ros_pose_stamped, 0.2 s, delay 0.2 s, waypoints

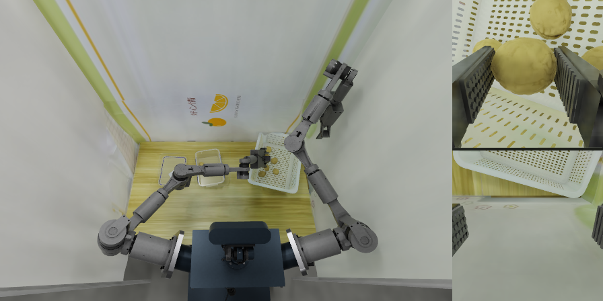R 475 -383 409, -1 1 -100, 100 0 -1, 81. L 507 -217 66, 42 -48 -77, -88 0 -48, 42. Camera -97 45 1324, 46 -2 -89, -2 -100 1
right_pose: {position: {x: 0.4755, y: -0.3834, z: 0.4086}, orientation: {x: -0.708, y: -0.706, z: 0.001, w: 0.010}}
right_gripper: {position: 0.0806}
left_pose: {position: {x: 0.5069, y: -0.2171, z: 0.0658}, orientation: {x: 0.618, y: -0.709, z: 0.340, w: 0.001}}
left_gripper: {position: 0.0416}

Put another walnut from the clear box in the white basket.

right_pose: {position: {x: 0.4752, y: -0.3829, z: 0.4086}, orientation: {x: -0.708, y: -0.706, z: 0.001, w: 0.011}}
left_pose: {position: {x: 0.5100, y: -0.2206, z: 0.0424}, orientation: {x: 0.615, y: -0.709, z: 0.343, w: 0.001}}
left_gripper: {position: 0.0554}
